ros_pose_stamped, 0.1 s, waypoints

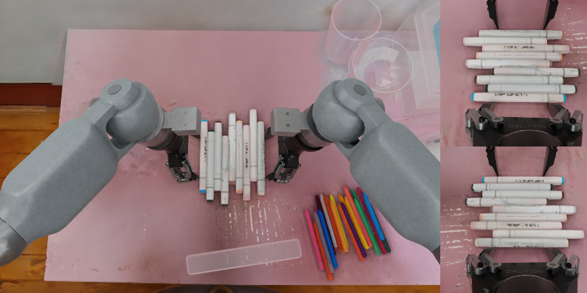R 415 -94 11, 0 34 -94, 100 0 0, 85. L 415 48 10, 0 -34 -94, -100 0 0, 86. Camera 117 0 1097, 28 0 -96, 1 -100 0
right_pose: {position: {x: 0.4149, y: -0.0940, z: 0.0115}, orientation: {x: -0.696, y: -0.697, z: -0.122, w: 0.120}}
right_gripper: {position: 0.0846}
left_pose: {position: {x: 0.4153, y: 0.0481, z: 0.0096}, orientation: {x: 0.695, y: -0.698, z: 0.122, w: 0.120}}
left_gripper: {position: 0.0862}

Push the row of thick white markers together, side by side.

right_pose: {position: {x: 0.4100, y: -0.1040, z: 0.0265}, orientation: {x: -0.698, y: -0.695, z: -0.123, w: 0.122}}
right_gripper: {position: 0.0835}
left_pose: {position: {x: 0.4053, y: 0.0531, z: 0.0246}, orientation: {x: 0.696, y: -0.697, z: 0.121, w: 0.121}}
left_gripper: {position: 0.0854}
